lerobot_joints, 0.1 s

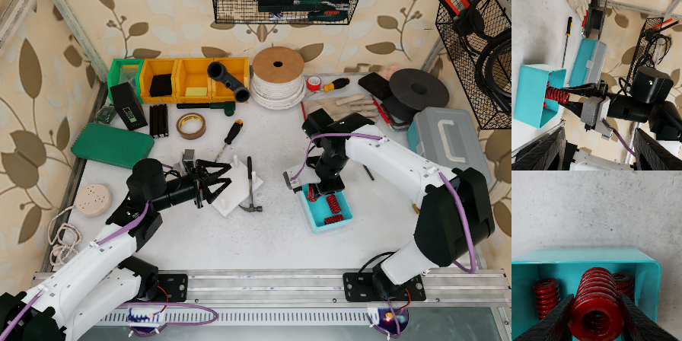R joints 30 92 71 -69 -11 -74, 228 -137 107, -9 17 -98, 97 24 -4, 29. L joints -24 51 22 14 39 -93, 228 88 207, 44 -87 -20, 26 -8 96, 47. Camera -114 -4 840, 49 3 -87, 0 -100 -4
{"right_j1.pos": 30.2, "right_j2.pos": 92.1, "right_j3.pos": 71.2, "right_j4.pos": -68.7, "right_j5.pos": -10.7, "right_j6.pos": -73.5, "right_grip.pos": 32, "left_j1.pos": -24.0, "left_j2.pos": 50.6, "left_j3.pos": 22.4, "left_j4.pos": 14.1, "left_j5.pos": 38.8, "left_j6.pos": -92.9, "left_grip.pos": 51}

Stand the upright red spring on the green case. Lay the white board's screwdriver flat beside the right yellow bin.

{"right_j1.pos": 29.7, "right_j2.pos": 90.1, "right_j3.pos": 72.5, "right_j4.pos": -70.2, "right_j5.pos": -10.8, "right_j6.pos": -74.1, "right_grip.pos": 20, "left_j1.pos": -24.0, "left_j2.pos": 50.6, "left_j3.pos": 22.4, "left_j4.pos": 14.1, "left_j5.pos": 38.8, "left_j6.pos": -92.9, "left_grip.pos": 52}
